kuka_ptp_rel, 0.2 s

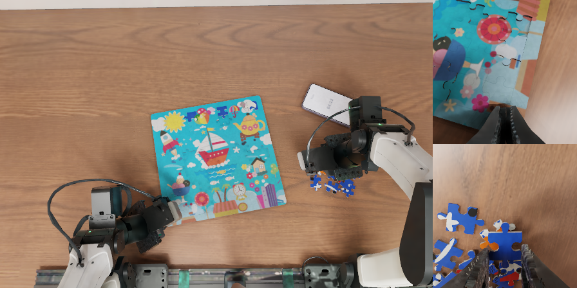R joints -1 94 46 -36 -11 -102, 270 -225 38, 10 19 -98, 98 17 13, 26. L joints 2 55 4 -21 38 61, 138 157 20, 28 -60 -75, -90 -43 1, 0. Camera 27 30 890, 33 1 -95, 0 -100 -2

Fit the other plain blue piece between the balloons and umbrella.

R: PTP_REL {A1 4.84, A2 1.94, A3 4.95, A4 -2.61, A5 0.51, A6 4.83}
R: GRIP(22.6)
L: PTP_REL {A1 0.09, A2 -0.11, A3 -0.04, A4 0.07, A5 -0.06, A6 -0.23}
